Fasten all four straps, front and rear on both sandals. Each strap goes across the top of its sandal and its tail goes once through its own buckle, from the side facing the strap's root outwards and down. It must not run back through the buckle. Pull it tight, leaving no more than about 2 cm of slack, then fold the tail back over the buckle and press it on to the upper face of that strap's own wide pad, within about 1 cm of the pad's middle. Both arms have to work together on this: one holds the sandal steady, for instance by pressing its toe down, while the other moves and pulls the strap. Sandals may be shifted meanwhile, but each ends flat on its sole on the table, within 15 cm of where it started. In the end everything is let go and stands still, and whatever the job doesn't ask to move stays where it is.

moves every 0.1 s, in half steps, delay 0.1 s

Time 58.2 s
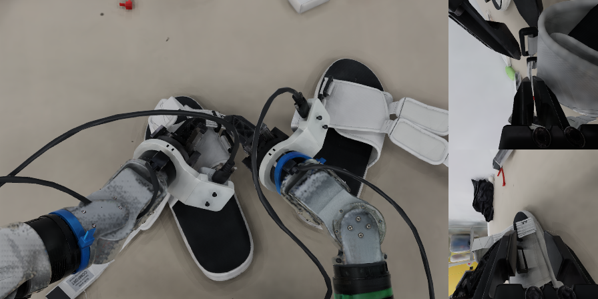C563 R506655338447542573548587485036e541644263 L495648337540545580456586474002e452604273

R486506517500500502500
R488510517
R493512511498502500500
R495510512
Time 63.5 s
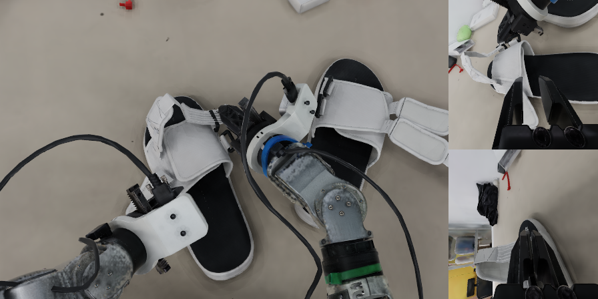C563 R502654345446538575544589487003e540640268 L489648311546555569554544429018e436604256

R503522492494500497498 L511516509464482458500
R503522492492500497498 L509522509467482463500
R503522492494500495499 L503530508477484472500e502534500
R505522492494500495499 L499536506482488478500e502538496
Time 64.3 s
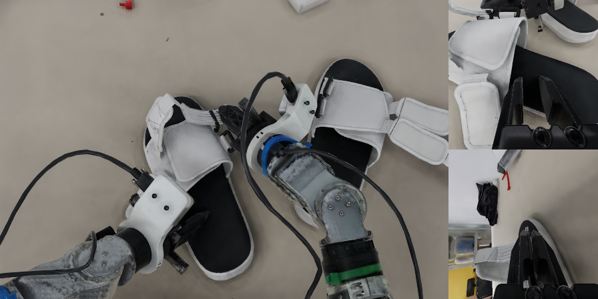C563 R502655345446538575544589487003e540640268 L493659312559553561572499431018e437615256

R505520492494500495499 L472576479491498513500
R505520492494500497499 L470572473484498519500
R503520492494500497499 L469572469478496520500
R503520492494500497499 L469572471478496520500
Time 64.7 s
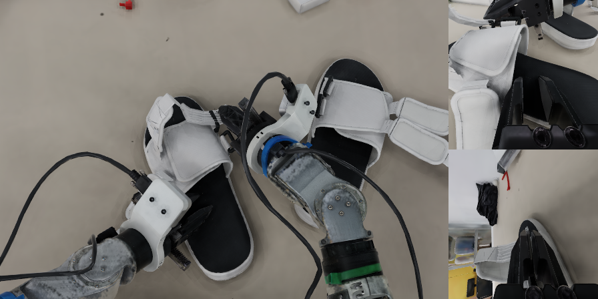C563 R502655345446538575544589487003e540640268 L494659314562545564572500430018e438618256

R503520492494500495499 L469570471478496520500
R505520492494500495499 L469570471478496520500
R505520492494500495499 L469570469478496520500
R503520492494500497499 L469572469478496520500
R516512498501502490499 L469570469478496520500
R532502505510504485499 L469570469478496520500
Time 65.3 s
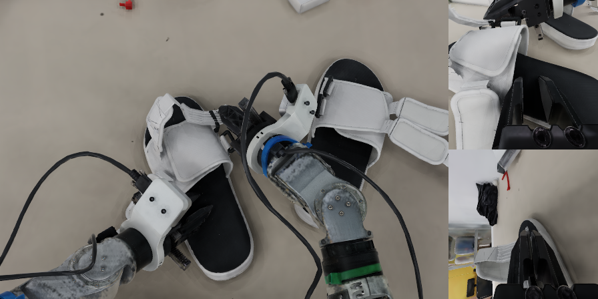C563 R502655345446538575545589487002e540640268 L494659314563544564571500430018e438618256

R539494510516506479499 L469570469478496520500
R547484515522510478499 L467570471478496520500
R548474521526512478499 L467570471478496522500
R540456524532510483499 L467570471478494522500
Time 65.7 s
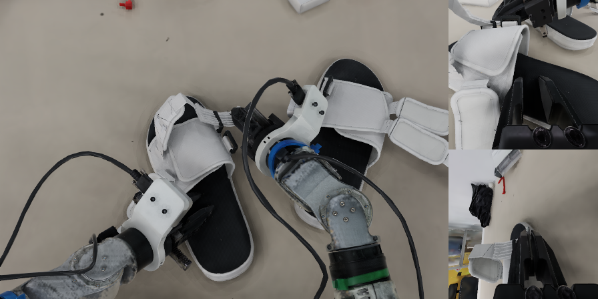C563 R508655345453540579555583492002e542641267 L494659314563544564571500430018e438618256

R537450528532510485499 L465572468478494522500
R541450528530512485499 L465572468478494522500
R543450528527514487499 L467570469478496520500
R547446531529516487499 L467570469478496520500
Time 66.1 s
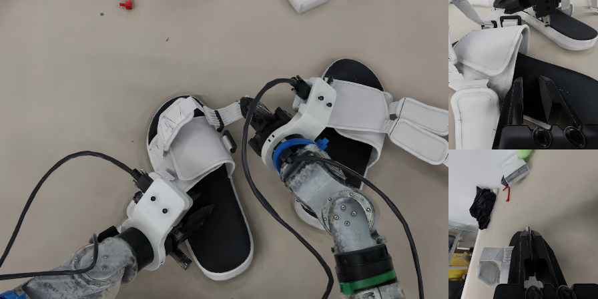C563 R511651347457533584564577502002e544641267 L494659314563544564571501430018e438618256

R547446531525514492499 L467570469478496520500
R545448529518512496499 L465570468478496520500
R540452526514512499499 L465570468478496520500
R526460519512508503499 L465570468478496520500
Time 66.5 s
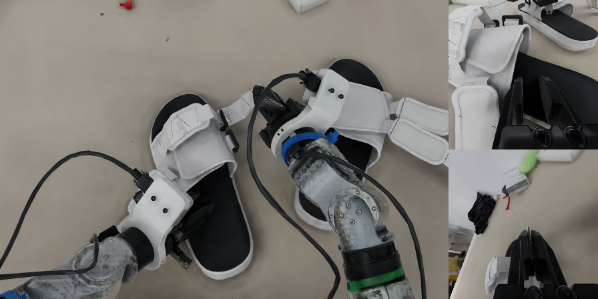C563 R515647350461529587569572506002e545640268 L494659314563544564571501430018e438618256

R515470511510506503499 L465570468478496520500
R517472512510506503499 L465570468478496520500
R517472512510506503499 L465570468478496520500
R515474511510506505499 L465570468478496522500
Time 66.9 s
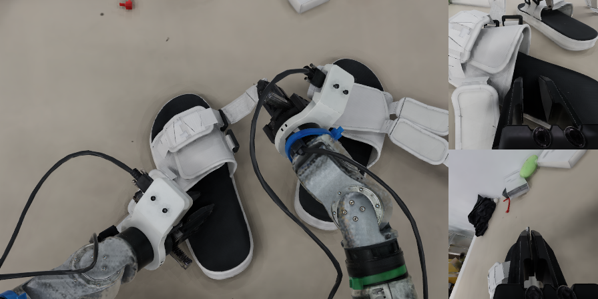C563 R516646350462529588569572506002e546640268 L494659314563544564571501430018e438618256

R515474511508506505499 L467570467478496522500
R515478511506506503499 L465570468476496520500
R513482509506506503499 L465570468476496520500
R511488507504504500499 L465570466476496520500
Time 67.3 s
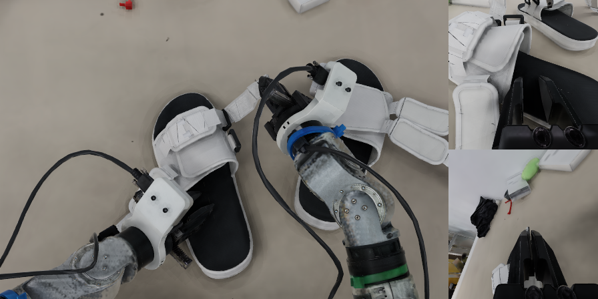C563 R516644351462527588568573507002e546640268 L494659314563544564571501430018e438618256

R509488507504504500499 L465570468478494522500
R510490505 L465570468478494522500
R510490505 L465570466478496520500
R508488505 L465570466478496520500
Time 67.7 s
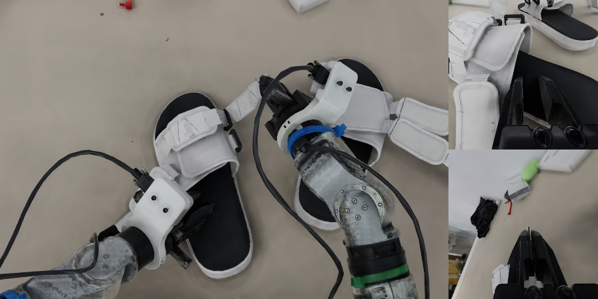C563 R517644351462527589568573507002e546640268 L494659314563544564571501430018e438618256

R510490505 L465570466478496520500
R510490505 L465570468478496520500
R508492505 L465570466476496520500
R508492505 L465570466476496520500
R504500500499508508499 L465570468478496520500
R500510496495512514499 L463570468478496522500
R497516494490514519499 L459570468478494522500
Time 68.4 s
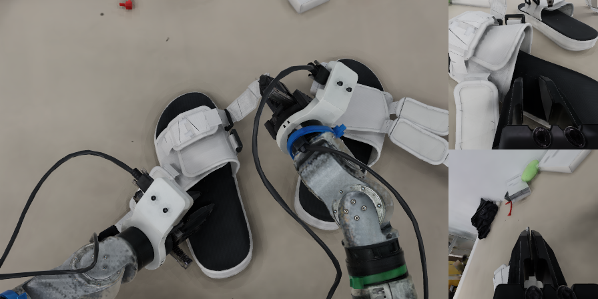C563 R517644351463526589568573507002e546640268 L494659314563544564571501430018e438618256

R493522489488512519499 L455570466478494520500
R487528487486510519499 L449570465478496520500
R482534482486508519499 L445570465476496520500
R479530484489502511499e489508487 L449570467478496522500e491500485
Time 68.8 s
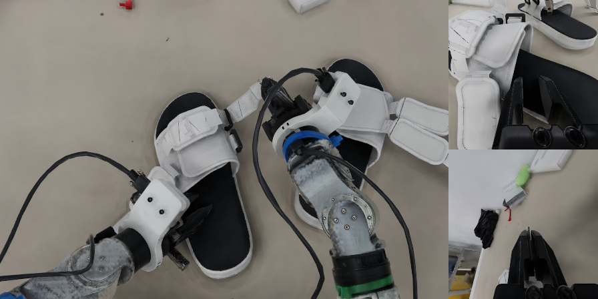C563 R517646350470526592557582495002e542642266 L493659314564544564571500429018e438618256

R476532482487500511499 L445570469478494522500
R475528484489496505499e497506492 L449570469478492522500e491500485
R477526486492494503499e503504494 L451570469478492522500e493502485
R469530483489494505499 L447570469478492522500
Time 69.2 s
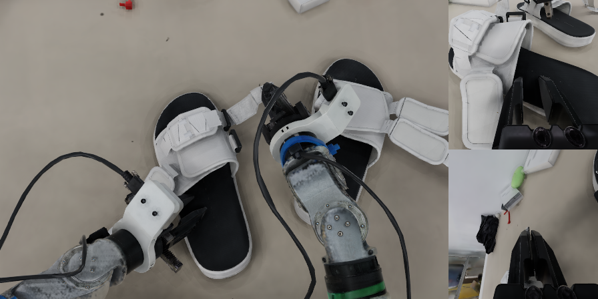C563 R518647349473527593551585490002e541643264 L492659313564544563570500428018e437617255

R472532481487494505499 L447570471478492522500
R477530484490494503499e497504492 L451570471478492522500e493500487
R470532481489494505499 L449570471478492522500
R471528483490494503499e499504494 L449570471478492522500e493500487
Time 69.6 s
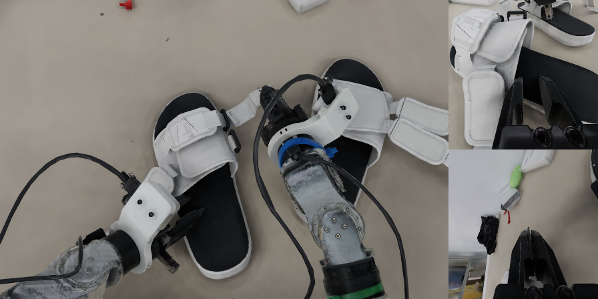C563 R517649349474528592548587487002e541643264 L491659313564544563570500428018e437617254

R473530483489496505499 L447570471478492522500
R470528481490492503499e501504494 L449570471478490522500e493502485
R474530481489494505499 L445570471478490522500
R468530481490492503499 L447570471478490522500
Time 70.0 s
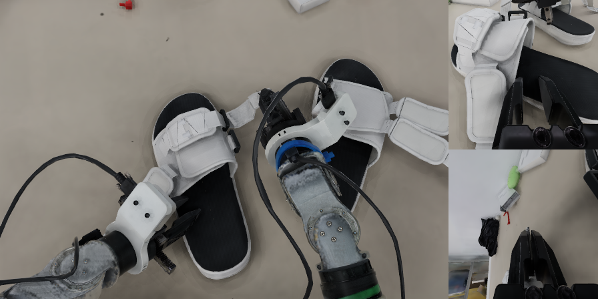C563 R517650348476529592544588484002e541643264 L490659312565543563570500428018e436617254

R473528483492492501499 L443570470478492522500
R475526486492492499499 L441570470478492522500
R473524485492490499499 L439570470478492522500
R473522485494490499499 L445570471478490522500
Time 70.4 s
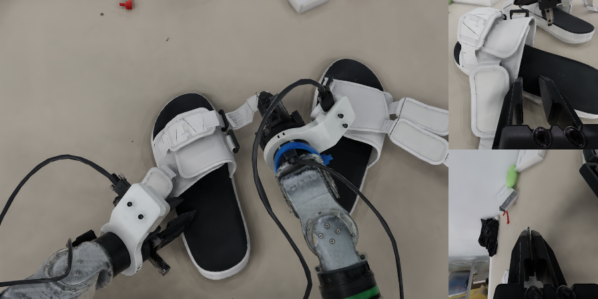C563 R517651348476530592543589482002e541644263 L488659312565543562569500428018e436617253

R473520485494490499499 L448570473478490522500
R479516488496492498499 L450570473478490524500
R485510492498494498499 L450570473478490524500
R492506497 L450570473478490524500
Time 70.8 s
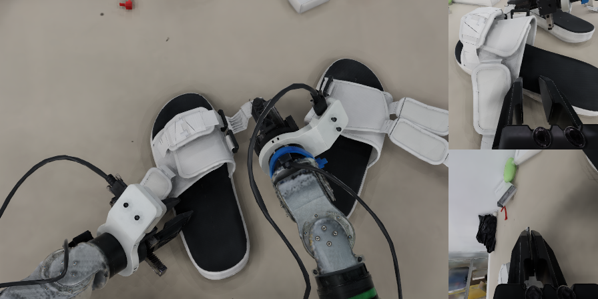C563 R514653346473532591544588482002e540644263 L488659312565543562569500428018e435617252

L450570473478490524500
L450570473478490522500
L450570473478490522500
L450570473478490522500
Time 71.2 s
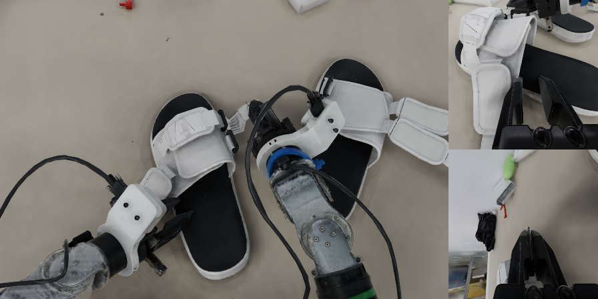C563 R513654346472533590544588482002e540644263 L488659312565543563569500428018e435617252

R512498503 L452570473478490524500
R524498504 L452570473478490524500
R529496507500498498499 L452570473478490524500
R537494510 L452570473478490524500
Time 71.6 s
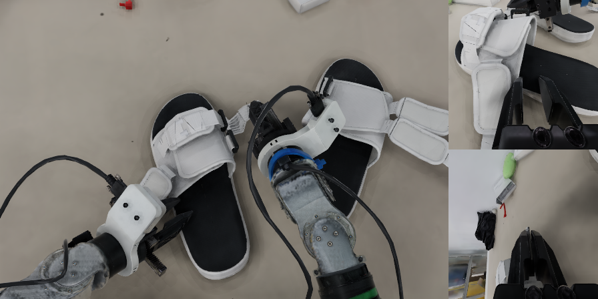C563 R514654346471533590545587482002e541644263 L488659312565543563569500428018e435617252

R537494510 L450570473478490524500
R531492509502500500499 L452570473478490524500
R529492509 L452570473478490524500
R522492506 L452570473478490524500
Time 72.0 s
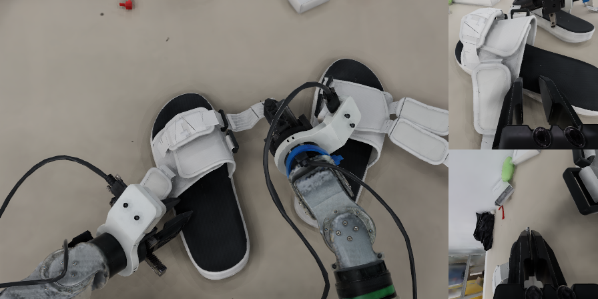C563 R519654347470533589547587483002e544644264 L488659312565543563569500428018e435617252

R519492508 L452570473478490522500
R523492508 L452570473478490522500
R527492509502502500499 L452570473478490524500
R527494509 L452570473478490524500
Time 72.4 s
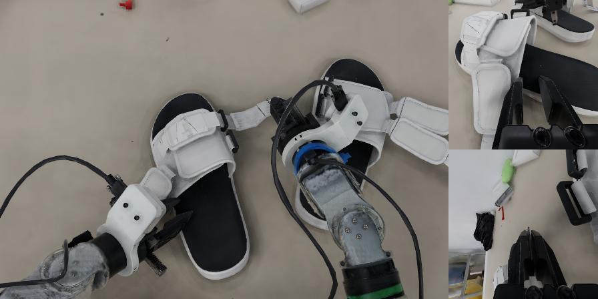C563 R521654348470533589547587484002e546643264 L488659312565543563569500428018e435617252

R521494508 L452570473476490524500
R519496508 L452570473478490522500
R518496506 L453570471478490522500
R516496506 L452568473478490522500
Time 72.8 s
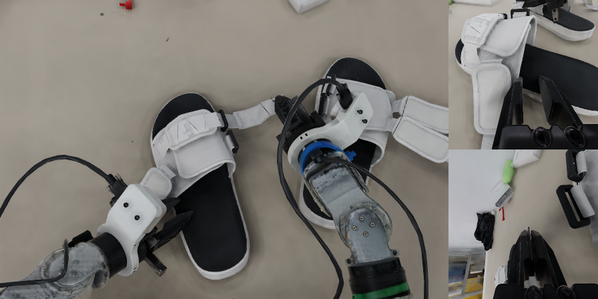C563 R522653348469533589547587484002e547643264 L488659312565543562569500428018e435616252

R516496506 L452570473478490524500
R516496506 L452570473478490522500
R514496505 L452570473478490522500
R510498503 L452570473478490522500
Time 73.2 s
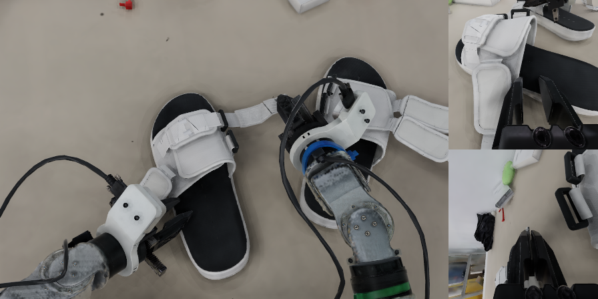C563 R523653348469533589547587484002e547643264 L487659312565543563569500428018e435617252

R506498503 L452570473478490524500
R504498502 L452570473478490524500
R504498502 L452570473478490522500
L452570473478490522500
L452570473478490522500
L452570473478490524500
L452570473478490524500
R494482501509494487499 L453570471476490524500
R486468503516486475499 L452570473478490522500
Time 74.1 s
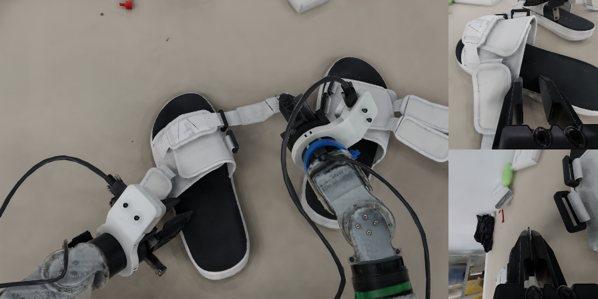C563 R524653349470533590547587484002e547643264 L487659312565543563569500428018e435617252

R478454502523480466499 L452570473478490522500
R472450501526478464499 L452570473478490522500
R468452501526478464499 L452570473478490522500
R464454499524478464499 L453570471476490522500
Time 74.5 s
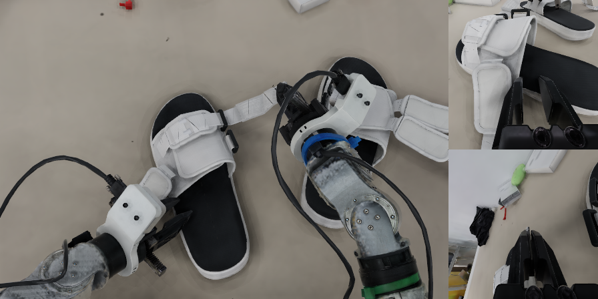C563 R522646350468528590564577498002e550641267 L487659312565543563569501428018e435616252

R460458496524480462499 L455566471476490522500
R458460494522480462499 L457562472476492522500
R456466494520482460499 L463550472478492522500
R457470492518482460499 L468538475478492522500
